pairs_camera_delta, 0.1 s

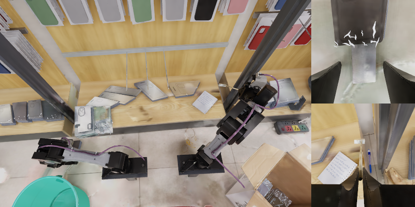R 466 -75 1028, 2 -63 78, 98 15 9, 6. L -551 368 1255, 4 -2 100, 100 0 -4, 68. Camera 1282, -2 -48 -88

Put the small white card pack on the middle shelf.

R: position x=-2 y=+3 z=+2 rotation rx=-0.4 ry=-0.3 rz=+0.1 grip=-6 | L: position x=+3 y=+1 z=+7 rotation rx=+0.1 ry=+0.4 rz=-0.2 grip=-39
